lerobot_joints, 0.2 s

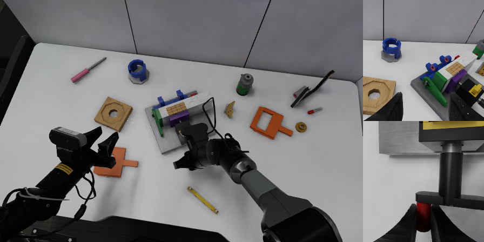R joints 36 114 -67 23 35 -14, 312 -35 57, 8 35 -93, 50 -82 -26, 13. L joints -32 64 -21 -39 -19 19, 301 179 215, 86 -28 -42, -21 -96 21, 44. Camera 101 -46 870, 38 6 -92, 16 -99 0
{"right_j1.pos": 35.6, "right_j2.pos": 114.0, "right_j3.pos": -67.0, "right_j4.pos": 23.4, "right_j5.pos": 34.9, "right_j6.pos": -13.5, "right_grip.pos": 13, "left_j1.pos": -31.9, "left_j2.pos": 64.0, "left_j3.pos": -21.2, "left_j4.pos": -38.7, "left_j5.pos": -18.9, "left_j6.pos": 19.4, "left_grip.pos": 44}

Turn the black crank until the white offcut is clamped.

{"right_j1.pos": 35.4, "right_j2.pos": 112.9, "right_j3.pos": -66.5, "right_j4.pos": 23.4, "right_j5.pos": 34.5, "right_j6.pos": -14.0, "right_grip.pos": 0, "left_j1.pos": -31.9, "left_j2.pos": 64.0, "left_j3.pos": -21.2, "left_j4.pos": -38.7, "left_j5.pos": -18.9, "left_j6.pos": 19.4, "left_grip.pos": 43}
